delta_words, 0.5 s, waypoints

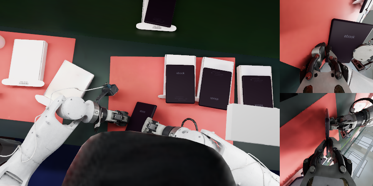R 24 922 47, -62 73 28, -67 -68 30, 9. L -51 995 76, 76 65 -10, 64 -76 -8, 0. Camera 1004, 0 98 18, 100 0 0

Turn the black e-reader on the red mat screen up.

R right 0 tipaway 0 close 9 L right 0 tipaway 0
